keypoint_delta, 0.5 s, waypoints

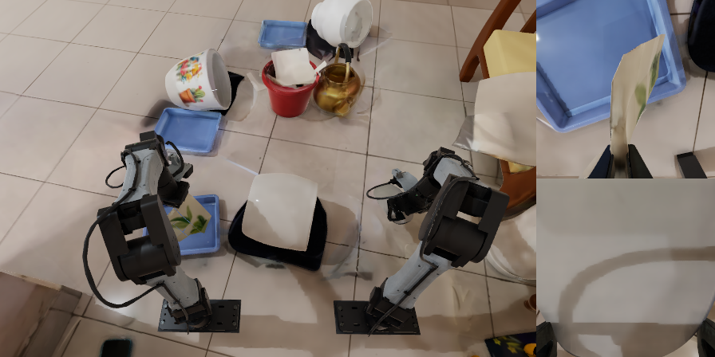R 395 842 391, -11 99 -1, 94 11 33, 88. L -278 775 395, 0 100 1, 97 1 -26, 9. Camera 1008, -1 85 52, 100 2 0

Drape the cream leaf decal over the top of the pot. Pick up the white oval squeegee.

R483474497471480522457504510 L570470471491500490509500506
